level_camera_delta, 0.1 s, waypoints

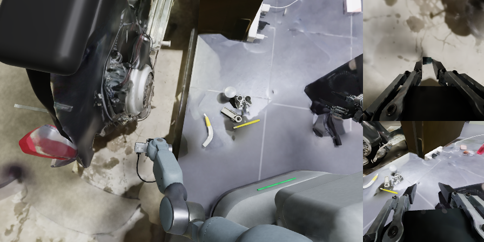R 598 893 262, -44 59 68, 83 -1 56, 59. L -195 1245 81, -30 95 10, 8 -8 99, 25. Camera 1284, 0 98 18, 100 0 0

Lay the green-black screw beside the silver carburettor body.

R500500500500500500501 L540407499502529499476
